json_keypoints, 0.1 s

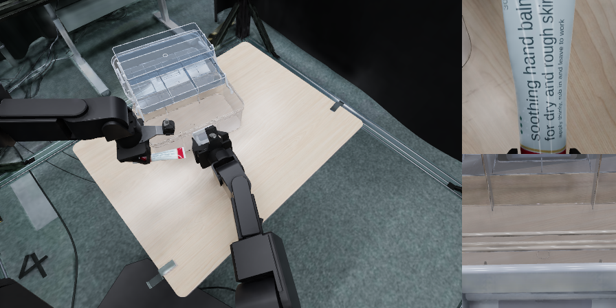R 555 140 64, 56 79 -23, 82 -58 0, 66. L 387 210 146, 6 -10 -99, -75 -66 2, 23. Camera 182 -137 744, 45 22 -86, 45 -89 0
{"right": {"points": [488.0, 44.2, 91.6, 519.9, 164.5, 63.8, 590.6, 114.6, 63.5]}, "left": {"points": [379.8, 222.2, 265.3, 370.2, 195.8, 146.6, 403.0, 224.4, 145.6]}}

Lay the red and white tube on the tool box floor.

{"right": {"points": [487.4, 44.4, 89.7, 523.5, 161.0, 59.1, 585.2, 117.3, 58.8]}, "left": {"points": [403.5, 237.4, 275.1, 398.9, 213.3, 156.1, 425.5, 241.0, 155.7]}}
